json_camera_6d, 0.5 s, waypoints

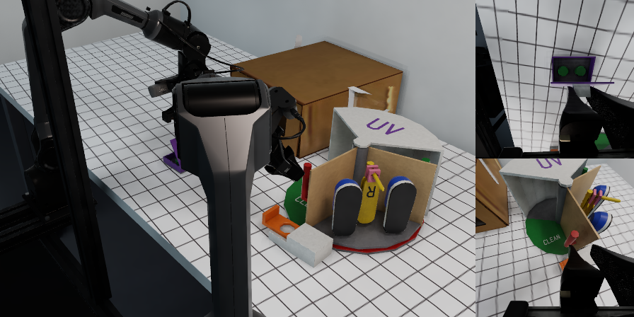R 96 16 882, 65 52 55, 33 47 -82, 31. L -103 -51 1115, -4 84 54, 73 -34 59, 24. Camera 626, 0 -85 -53
{"right": {"position": [0.096, 0.016, 0.882], "rotation": [0.683, -0.717, -0.138, 0.326, 0.469, -0.821], "gripper": 0.031}, "left": {"position": [-0.103, -0.051, 1.115], "rotation": [-0.684, -0.417, 0.599, 0.728, -0.341, 0.595], "gripper": 0.024}}

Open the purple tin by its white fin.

{"right": {"position": [0.093, 0.008, 0.886], "rotation": [0.680, -0.717, -0.151, 0.333, 0.486, -0.808], "gripper": 0.030}, "left": {"position": [-0.101, -0.054, 1.117], "rotation": [-0.682, -0.427, 0.593, 0.730, -0.350, 0.587], "gripper": 0.036}}
